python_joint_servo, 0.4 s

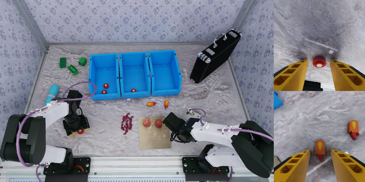R joints 47 71 20 -31 35 76, 180 -249 15, 49 -31 -82, -53 -85 1, 50. L joints -9 79 34 -48 2 -29, 166 276 13, -8 -3 -100, 37 -93 0, 50. Camera -164 -2 934, 52 0 -86, -1 -100 0
right.servo_j([0.816, 1.237, 0.350, -0.542, 0.602, 1.328])
right.gripper.move(0.050)
left.servo_j([-0.155, 1.387, 0.586, -0.834, 0.035, -0.513])
left.gripper.move(0.050)

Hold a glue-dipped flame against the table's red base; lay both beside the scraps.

right.servo_j([0.816, 1.237, 0.350, -0.538, 0.600, 1.326])
right.gripper.move(0.046)
left.servo_j([-0.155, 1.387, 0.586, -0.831, 0.035, -0.509])
left.gripper.move(0.046)
